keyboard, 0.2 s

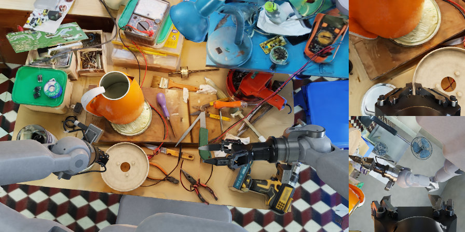R 77 984 176, -100 -5 -6, 8 -81 -57, 78. L -232 1251 225, 13 97 19, 86 -1 -51, 4. Camera 1302, 0 96 27, 100 0 0

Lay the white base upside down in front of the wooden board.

L> a2 f6 w1 k1 e1 j2 x4
